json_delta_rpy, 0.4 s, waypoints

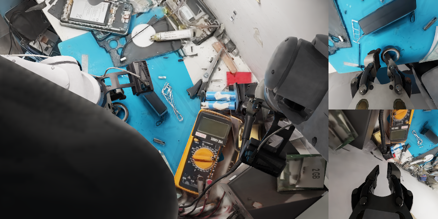R 383 -167 189, 0 0 -100, -9 100 0, 22. L 270 111 23, 18 -18 -97, -71 -71 0, 10. Camera 182 -65 934, 14 8 -99, 48 -88 0

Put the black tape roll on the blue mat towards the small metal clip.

{"right": {"position": {"x": 0.0, "y": 0.1, "z": 0.1}}, "left": {"position": {"x": -1.5, "y": -0.2, "z": -0.7}, "rotation": {"roll": -0.1, "pitch": 0.2, "yaw": 0.0}, "grip": 0.00}}
